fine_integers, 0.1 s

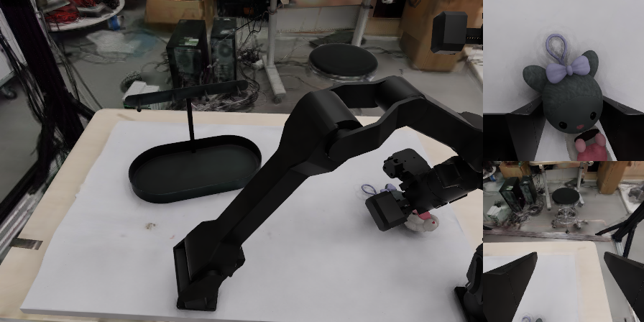R 356 -229 280, 77 1 -64, 0 -100 -1, 86. L 185 -140 19, 36 14 -92, 44 -90 4, 48. Camera -254 141 553, 72 5 -69, 6 -100 0
35563,-22864,28027,-28361,86,-13216,8600,18506,-14021,1895,-29488,-7027,-6073,4815

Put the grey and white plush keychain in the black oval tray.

35563,-22883,28029,-28370,92,-13221,8600,18709,-14218,2326,-29509,-7053,-6133,3585
